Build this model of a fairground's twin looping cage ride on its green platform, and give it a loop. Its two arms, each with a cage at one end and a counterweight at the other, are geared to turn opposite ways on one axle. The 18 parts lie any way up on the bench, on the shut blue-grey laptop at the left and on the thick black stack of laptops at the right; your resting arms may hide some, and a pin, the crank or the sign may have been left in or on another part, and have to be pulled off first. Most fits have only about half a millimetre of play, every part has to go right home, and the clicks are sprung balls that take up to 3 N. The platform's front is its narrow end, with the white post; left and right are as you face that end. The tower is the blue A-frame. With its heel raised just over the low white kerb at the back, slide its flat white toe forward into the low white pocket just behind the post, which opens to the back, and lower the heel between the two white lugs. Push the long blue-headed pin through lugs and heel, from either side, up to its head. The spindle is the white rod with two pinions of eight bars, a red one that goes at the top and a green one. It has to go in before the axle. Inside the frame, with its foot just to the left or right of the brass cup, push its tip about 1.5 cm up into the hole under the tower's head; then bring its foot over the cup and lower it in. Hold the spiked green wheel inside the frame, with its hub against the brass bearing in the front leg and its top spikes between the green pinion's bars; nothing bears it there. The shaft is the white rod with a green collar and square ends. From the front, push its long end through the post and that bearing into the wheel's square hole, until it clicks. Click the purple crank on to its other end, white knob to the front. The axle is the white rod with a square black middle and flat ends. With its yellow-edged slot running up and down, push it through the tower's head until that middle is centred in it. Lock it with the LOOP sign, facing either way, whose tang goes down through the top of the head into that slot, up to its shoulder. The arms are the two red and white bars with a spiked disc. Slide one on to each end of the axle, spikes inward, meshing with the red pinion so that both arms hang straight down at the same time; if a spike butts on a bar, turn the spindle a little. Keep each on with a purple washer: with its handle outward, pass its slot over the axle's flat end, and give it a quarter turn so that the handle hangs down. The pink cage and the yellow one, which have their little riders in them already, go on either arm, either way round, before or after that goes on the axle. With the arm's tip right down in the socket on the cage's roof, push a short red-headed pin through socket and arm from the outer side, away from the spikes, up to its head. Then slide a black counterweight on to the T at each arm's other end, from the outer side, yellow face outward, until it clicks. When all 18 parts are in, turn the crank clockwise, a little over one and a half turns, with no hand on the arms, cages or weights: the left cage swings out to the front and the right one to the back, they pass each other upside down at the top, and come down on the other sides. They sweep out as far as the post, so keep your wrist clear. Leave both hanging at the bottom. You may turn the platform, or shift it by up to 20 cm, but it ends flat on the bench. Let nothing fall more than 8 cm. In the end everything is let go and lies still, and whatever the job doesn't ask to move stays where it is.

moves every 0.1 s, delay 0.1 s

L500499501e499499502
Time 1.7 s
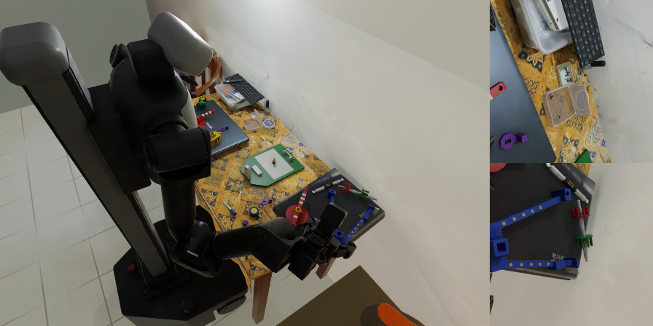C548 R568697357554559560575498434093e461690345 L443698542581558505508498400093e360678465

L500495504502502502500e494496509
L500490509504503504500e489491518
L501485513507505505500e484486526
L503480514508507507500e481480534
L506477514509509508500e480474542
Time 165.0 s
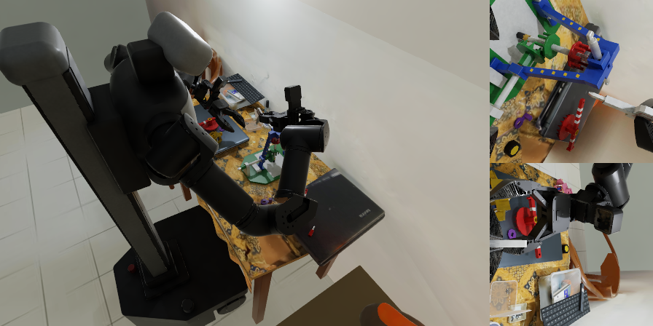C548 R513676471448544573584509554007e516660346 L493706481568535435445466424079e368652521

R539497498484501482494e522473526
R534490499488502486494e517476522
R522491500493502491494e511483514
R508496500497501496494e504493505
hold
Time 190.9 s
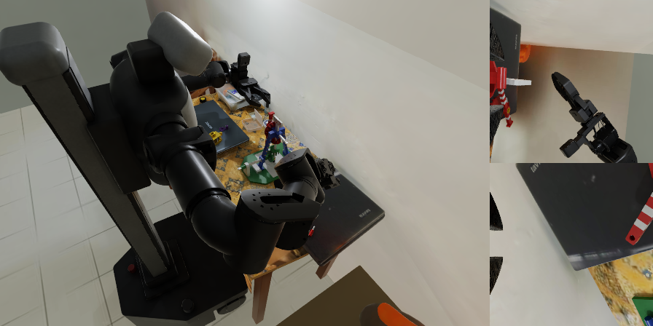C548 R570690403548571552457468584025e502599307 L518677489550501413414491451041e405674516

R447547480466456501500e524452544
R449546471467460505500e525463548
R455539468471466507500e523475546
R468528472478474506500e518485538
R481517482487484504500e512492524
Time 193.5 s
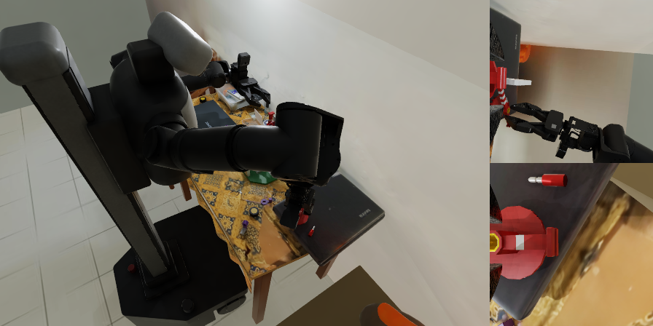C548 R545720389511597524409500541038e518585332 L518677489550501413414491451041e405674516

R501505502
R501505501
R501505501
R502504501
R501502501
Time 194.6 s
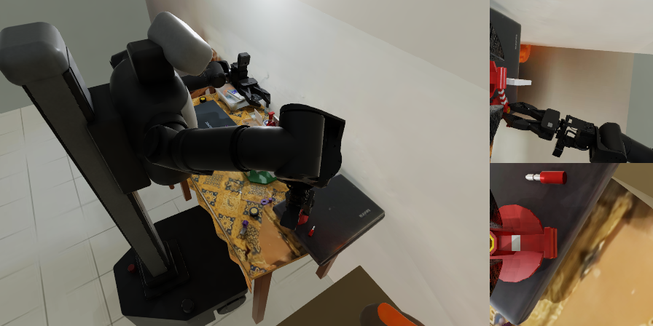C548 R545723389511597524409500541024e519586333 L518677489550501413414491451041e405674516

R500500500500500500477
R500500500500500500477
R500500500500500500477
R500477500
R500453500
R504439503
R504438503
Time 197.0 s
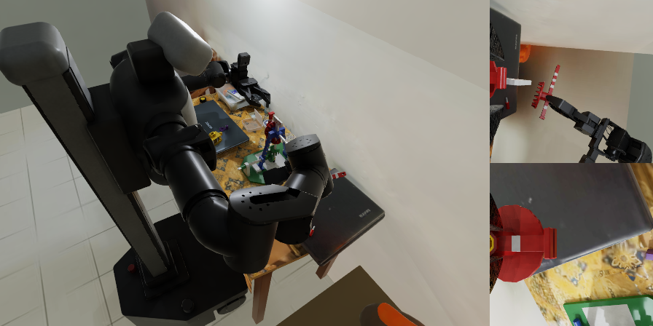C548 R555690400528586543481461590024e499603302 L518677489550501413414491451041e405674516

R499498504502503502490e500508499
R501498501
hold
hold
hold
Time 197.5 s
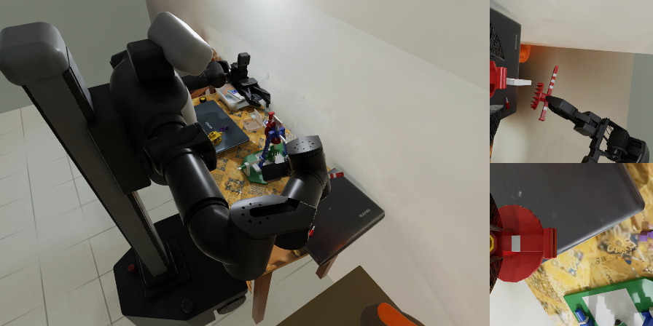C548 R554689401528586544484459590024e499608301 L518677489550501413414491451041e405674516

hold
R503500501501502501490e501505500
R509501501504507505490e501515499
R517503502508514509490e502528499
R523507504510519514490e504540501
R521511509513522521490e506551506
R518515514516523526490e506558512
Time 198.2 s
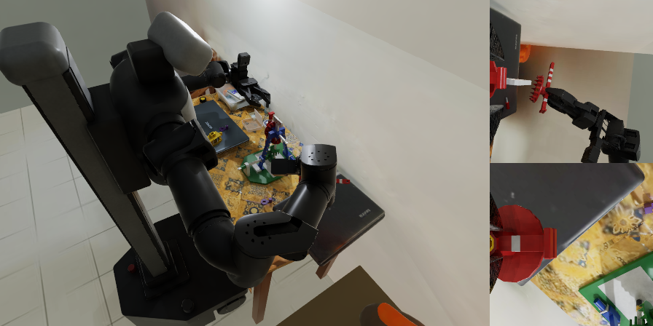C548 R562692403521585549517447583024e500623303 L518677489550501413414491451041e405674516

R510521519517522532490e505562518
R499524530518519536490e506563527
R489519542519515539490e506561535
R479514550520509540490e506557542
R474506555519504539490e505550547
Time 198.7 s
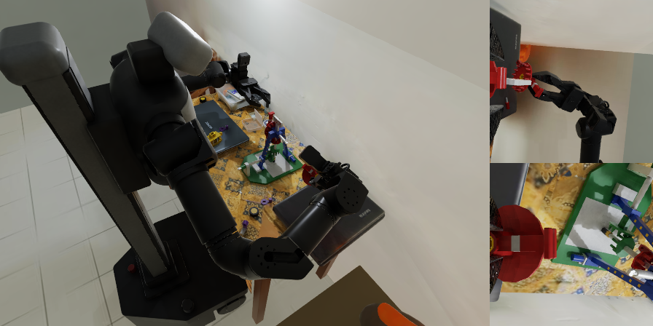C548 R560701417491571570569454556024e503650314 L518677489550501413414491451041e405674516

R470498555518501537490e504543548
R470490552517498532490e502534546
R474487544515496526490e501525540
R480488533512496520490e501517532
R488492520507498512490e501509519
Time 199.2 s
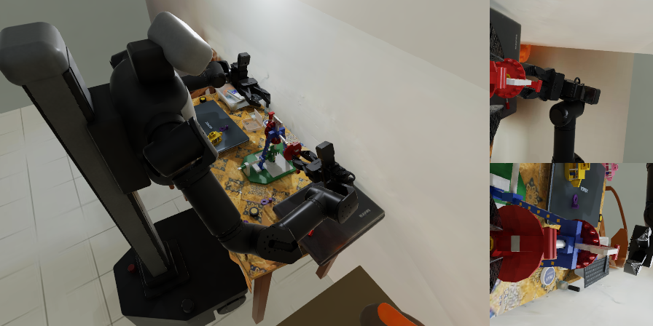C548 R544698443456530585586488549024e504669336 L518677489550501413414491451041e405674516

R496497508502499504490e500503507
R500498502
hold
hold
hold
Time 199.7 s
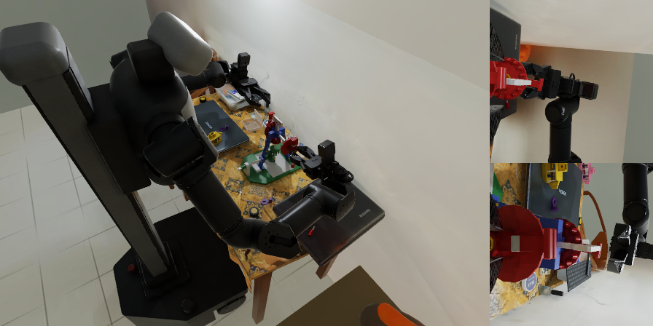C548 R543697445454527585586490550024e505670340 L518677489550501413414491451041e405674516

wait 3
R499500501
R498499503
R497499504
R497499504500501499490
R497500504
R496501503
R497501503
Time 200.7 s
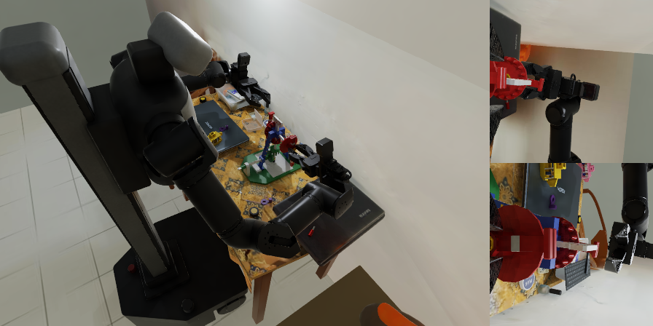C548 R542696447455527585586489549024e504671340 L518677489550501413414491451041e405674516

R496501504
R496502505
R495502505
R496501504
R496501504
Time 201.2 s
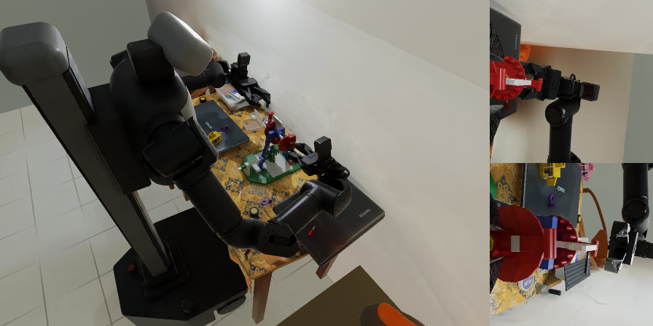C548 R541696449455527585586489549024e504671340 L518677489550501413414491451041e405674516

R496501504
R496501505
R496501505
R497501503
R497501503
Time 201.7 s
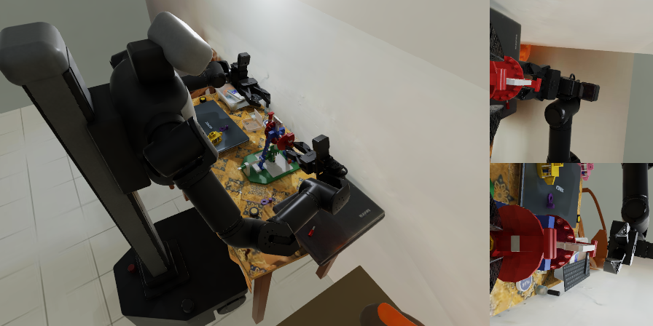C548 R540696451455527585586489549024e504671340 L518677489550501413414491451041e405674516

R497501504
R496501505
R496501505
R496501505
R496500505
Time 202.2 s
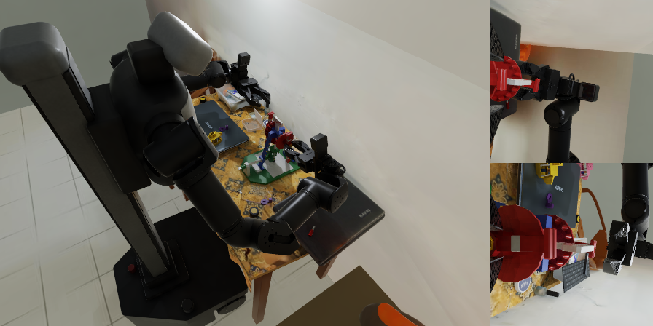C548 R539696453455527585586489549024e504672341 L518677489550501413414491451041e405674516

R496500505
R497501505
R497501504
R497500505
R497500505
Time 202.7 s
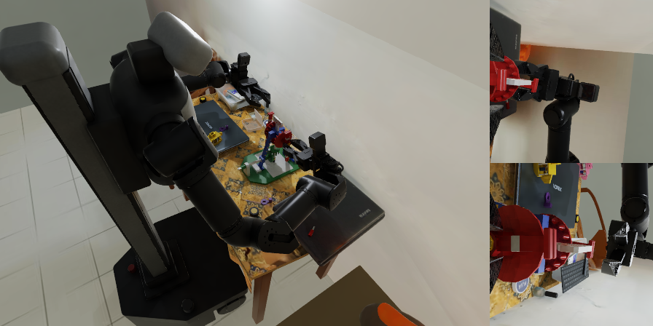C548 R538696454455527585587489549024e503672342 L518677489550501413414491451041e405674516

R496500505
R497500505
R497501505
R497501505
R497500505
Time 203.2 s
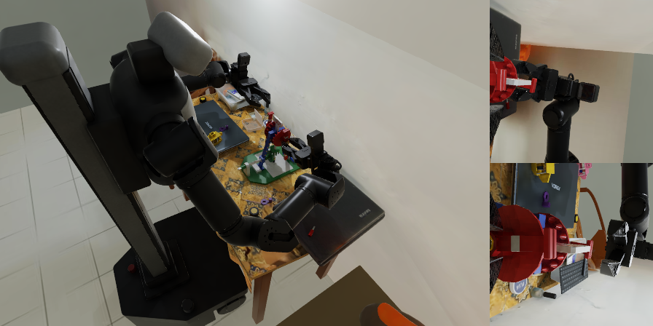C548 R536696457455527585586489549024e503673343 L518677489550501413414491451041e405674516

R497501505
R497501505
R497501505
R497501504
R497501504
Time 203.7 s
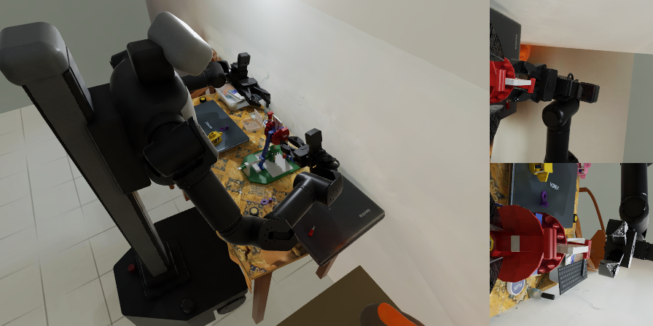C548 R535696459455527585586489549024e503673343 L518677489550501413414491451041e405674516

R498501503
R498501502
hold
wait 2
R499501501500500500519
R499501501500500500519
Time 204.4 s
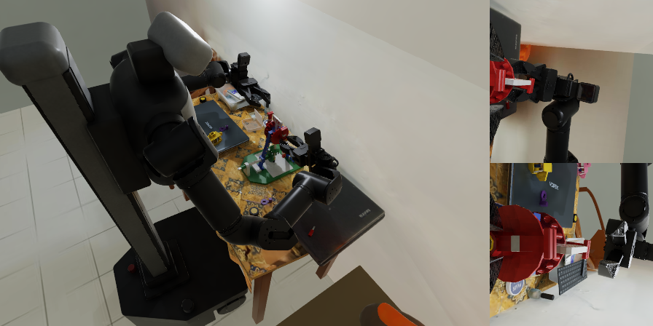C548 R535696459455527585586489549025e503673344 L518677489550501413414491451041e405674516

R499500501500500500517
R500500500500500500507
hold
hold
hold
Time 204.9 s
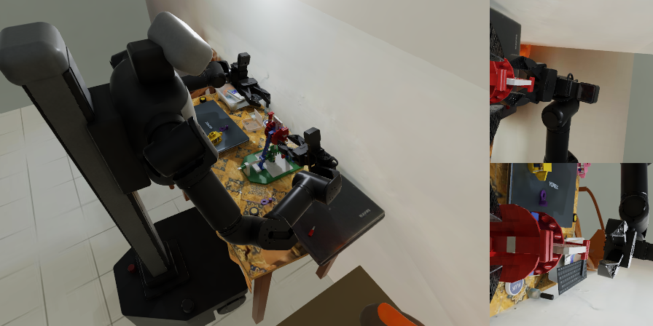C548 R535696460455527585587489549041e504672342 L518677489550501413414491451041e405674516

hold
R505480489
R511459479
R516447474
R515446475
R509467485
R504488495
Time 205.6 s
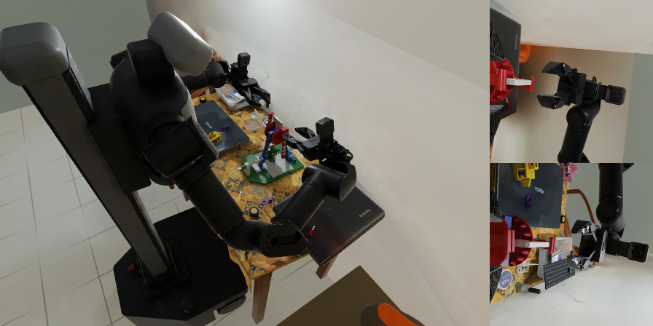C548 R540677450455527585587490549041e507667336 L518677489550501413414491451041e404674516

hold
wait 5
L498504499502501500500e499499501
L492517497509502503500e495495506
L484536498519504507500e489488513
L474550502527507510500e485480519
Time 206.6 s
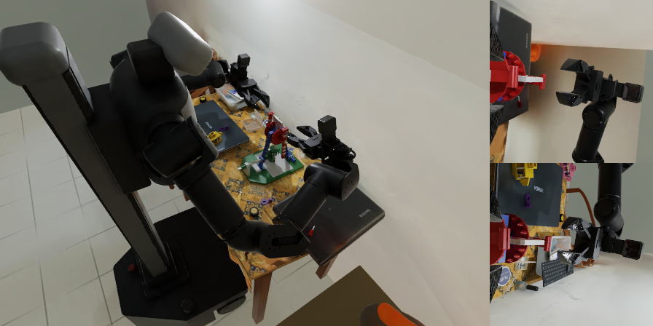C548 R540676449455527585587489549041e507666335 L515684488547515413412494452041e402671518

L464560509533509513500e482474522
L455563519537510514500e480470523
L449560530539511513500e479466523
L445555539538511513500e479463521
L445545544536511512500e480463519
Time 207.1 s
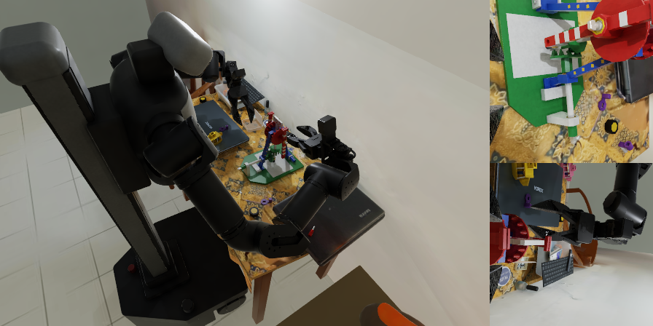C548 R540676449455527585587489549041e507666335 L493715501523575438406501466041e393657528

L448533545532511511500e483465515
L456521540526509509500e486469512
L466513532520507507500e490475508
L479506519512505504500e494484505
L491502507504502501500e497493502
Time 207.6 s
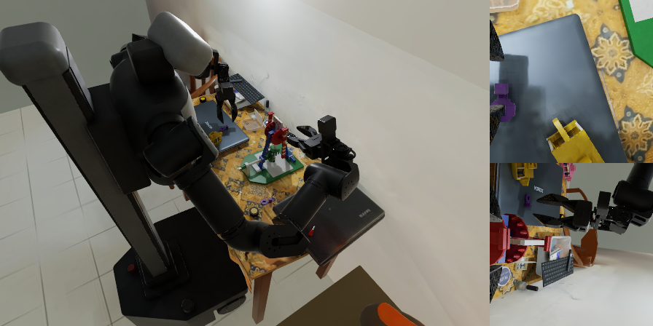C548 R540676449455527585587489549041e507666335 L474726519505596473402499480041e387644534

L498500502
hold
hold
hold
hold
L501502500500500500487
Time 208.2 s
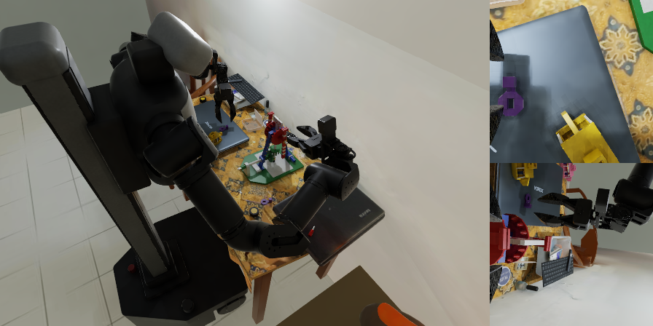C548 R540676449455527585587489549041e507666335 L473726519505596474402500480041e386643534

L501504498500500500487
L501506497500500501489
L501505497500500500495
L502504498
L501504499500500500495
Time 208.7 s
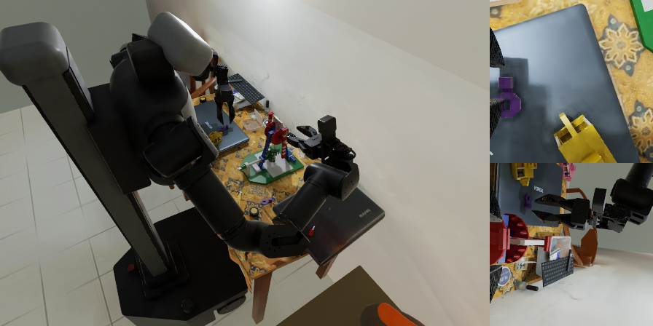C548 R540676449455527585587489549041e507666335 L474728519505596474402500480028e387644534

L500505498
L500505498
L500504499
L500504499
L500505498
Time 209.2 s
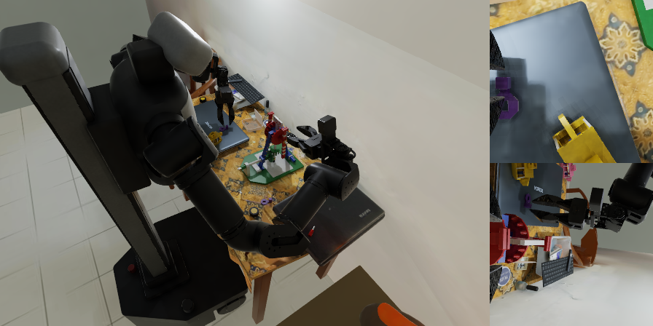C548 R540676449455527585587489549041e507666335 L474730518505596474402500480024e387645533

L500506498
L500505498
L500505498
L500505498
L500504499
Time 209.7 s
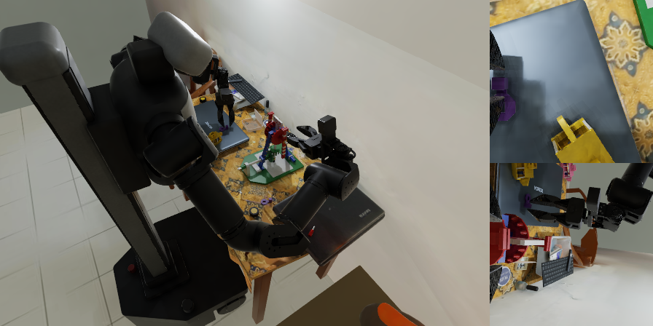C548 R540676449455527585587489549041e507666335 L474732518505596474402500480024e387646533

L500502499
hold
hold
hold
L500501499500500500476
L500500500500500500476
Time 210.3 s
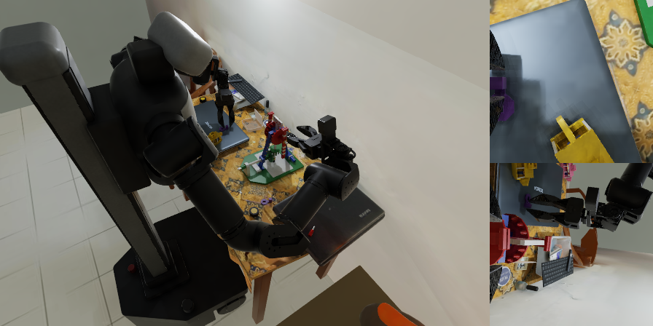C548 R540676449455527585587489549041e507666335 L474732517505596474402499480020e387647533

L500500500500500500484
L500500500500500500490
L500500500500500500490
L500500500500500500490
L500476500
L500452499
L504439503
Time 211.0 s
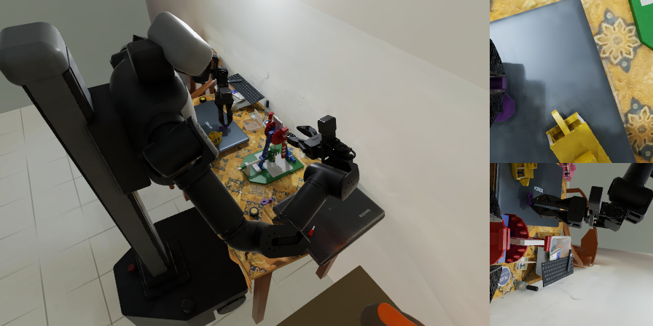C548 R540676449455527585587489549041e507666335 L473727516504596473402498480011e387645533

L504439504
L503463504
L503487504
hold
hold
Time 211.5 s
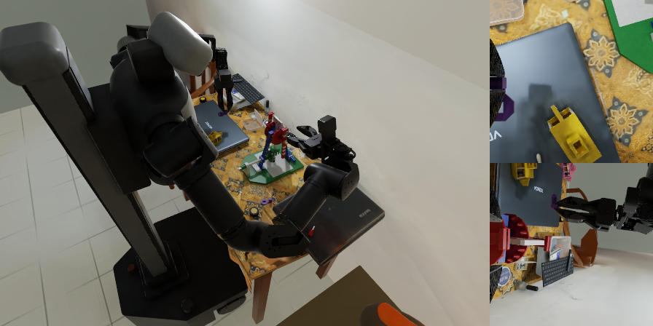C548 R540676449455527585587489549041e507666335 L474709517505596474402500480011e386636536

L500501499499499500490e501501500
L501503495495499501490e502505499
L504506489490499501490e505512498
L508508484485498501490e508518497
L511508479480498501490e511522495
L515507475476498500490e515526494
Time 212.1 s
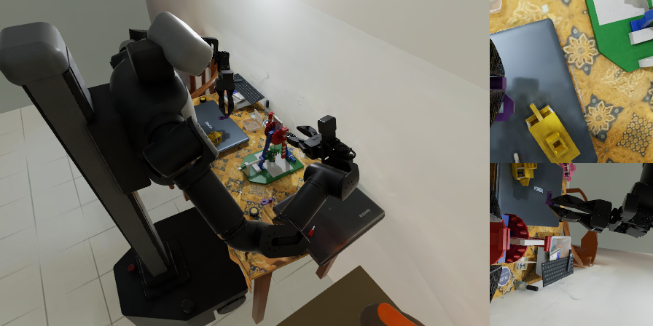C548 R540676449455527585587489549041e507666335 L476711510504589454402493479011e389642535

L520504472473497499490e518529492
L525499471471497497490e521530490
L531494471469496495490e524531488
L535490474469495493490e527531485
L537487478469494491490e529530483
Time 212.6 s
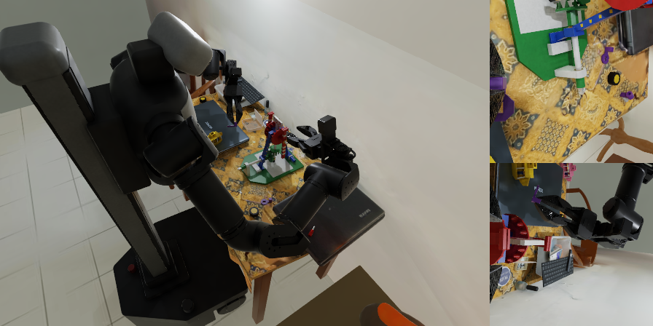C548 R540676449455527585587489549041e507666335 L489709495512552415403489479011e400656529

L539485484470493490490e531528482
L540484489472492490490e534525480
L540485494475491489490e534522479
L537487499478490489490e534519478
L534491502480490490490e532516478
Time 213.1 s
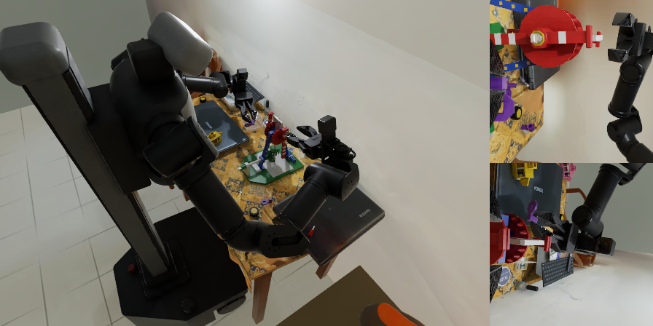C548 R540676449455527585587489549041e507666335 L507700490529506405405496471011e413668521

L531493504483489491490e531513479
L527496504487490493490e526509481
L522498504490491494490e523507483
L518499503493492495490e519505486
L512500502496494497490e513503490
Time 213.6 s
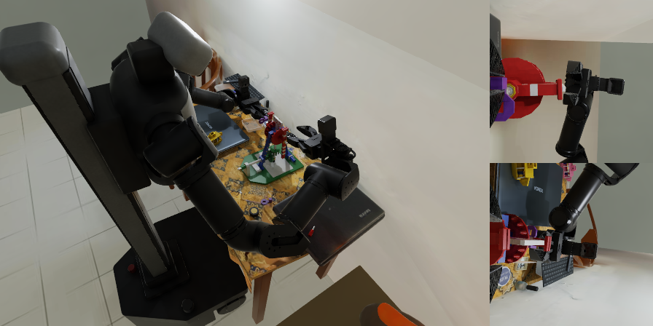C548 R540676449455527585587489549041e507666335 L521697492545476414412500453011e427673511

L507500502498497498490e508501494
L504500501e506500497
L502500500
hold
hold
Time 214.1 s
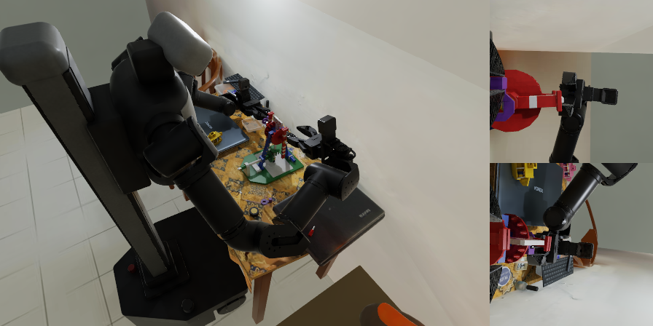C548 R540676449455527585587489549041e507666335 L523697492547473416413501451011e430674509

hold
L501499499
L502499497501499501490
L502499496
L499501496
L500502497
L501502497
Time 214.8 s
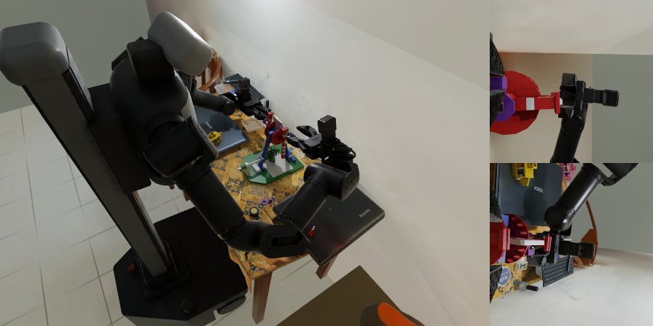C548 R540676449455527585587489549041e507666335 L524696491548474416413501450011e428674510

L501501497
L502501496
L502501495
L502501495
L502501495
